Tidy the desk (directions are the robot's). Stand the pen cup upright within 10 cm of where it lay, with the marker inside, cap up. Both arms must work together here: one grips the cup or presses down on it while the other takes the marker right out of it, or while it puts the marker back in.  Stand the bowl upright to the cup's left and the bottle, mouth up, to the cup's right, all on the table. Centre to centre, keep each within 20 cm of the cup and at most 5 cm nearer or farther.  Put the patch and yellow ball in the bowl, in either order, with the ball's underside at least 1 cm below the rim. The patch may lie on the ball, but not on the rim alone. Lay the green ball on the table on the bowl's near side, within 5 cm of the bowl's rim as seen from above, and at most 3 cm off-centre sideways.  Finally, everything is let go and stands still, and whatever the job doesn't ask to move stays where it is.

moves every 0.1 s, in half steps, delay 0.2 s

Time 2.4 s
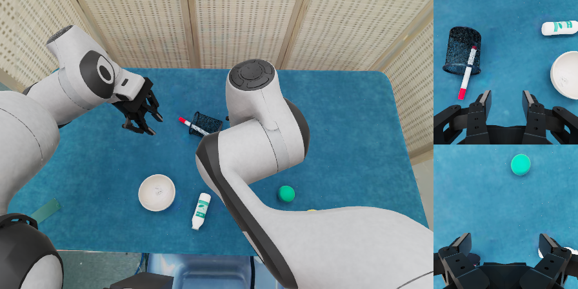C569 R520663307512599498475501403085e549556203 L452677333541589480462496408040e435565240

R445534562494506494500 L516554576490512481500
R439536567495506491500 L515558583489512476500
R449530557496506493500 L513550570491510480500
R446534559494504494500 L511556571491510480500
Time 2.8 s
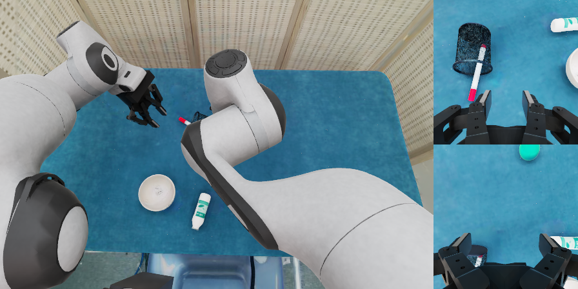C569 R512667315514599497473501404085e547560214 L453684342546585475458496409040e435573252

R445536562494506494500 L512560573490512478500
R441538571495506491500 L515562578491512475500
R452534558496506493500 L514554568493510479500
R449538562496506493500 L511562562492510477500
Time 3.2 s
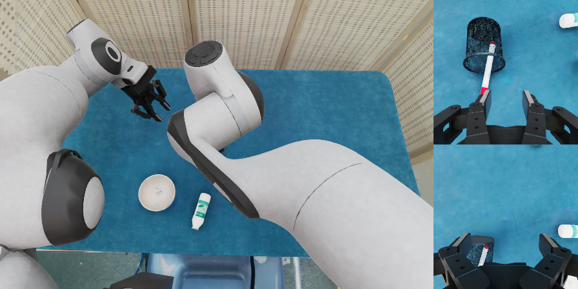C569 R504671322515599496472500404085e545566224 L454691350551581471454497411040e433585262

R448542564495506491500 L512568555492512477500
R443544572497506490500 L512572555490514473500
R453538560498504492500 L509562545492510477500
R452544562498506492500 L506544536495508482500
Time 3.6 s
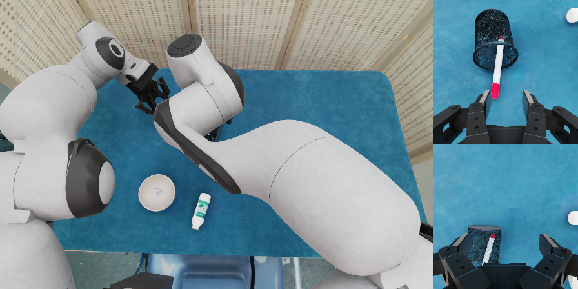C569 R496675330517598494470500405085e541575233 L456699357555576466450498414040e430598270

R450546563497506490500 L504524525498504488500
R450546568497506490500 L505506518500504491500
R455542561498506492500 L507496512500502491500
R462546552498506492500 L505494509498502492500
